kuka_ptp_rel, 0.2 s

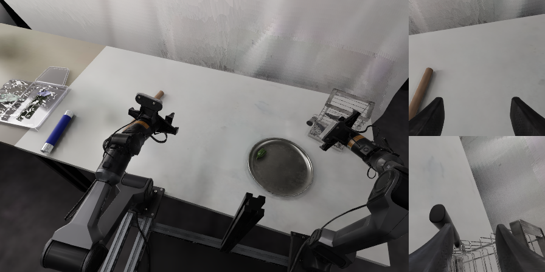R joints -16 96 -47 -78 -50 -6, 422 -260 193, 77 53 -35, 57 -32 76, 38. L joints 10 32 -25 -15 26 23, 232 289 254, 89 -2 -46, -9 -99 -12, 58. Camera -183 20 833, 53 16 -83, 30 -95 1

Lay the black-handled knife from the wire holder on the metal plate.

R: PTP_REL {A1 -2.11, A2 1.02, A3 0.82, A4 -2.07, A5 -2.76, A6 -3.19}
R: GRIP(39.0)
L: GRIP(57.4)
